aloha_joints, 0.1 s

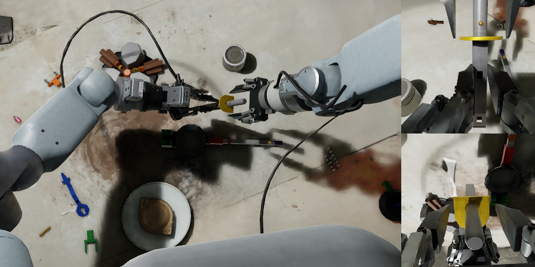R joints 31 63 -131 99 -107 -12 -7, 390 -93 166, 20 52 -83, -97 20 -10, 53. L joints 23 -67 50 -47 -30 -33 52, 400 -64 136, -13 -91 -39, -98 18 -11, 15. Camera 117 19 1204, 20 -3 -98, -14 -99 0
[0.409, -1.163, 0.868, -0.819, -0.524, -0.582, 0.900, 0.15, 0.537, 1.099, -2.284, 1.724, -1.867, -0.201, -0.128, 0.53]

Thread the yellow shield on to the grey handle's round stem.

[0.409, -1.163, 0.868, -0.819, -0.523, -0.582, 0.900, 0.00, 0.564, 1.083, -2.296, 1.748, -1.875, -0.202, -0.124, 0.53]
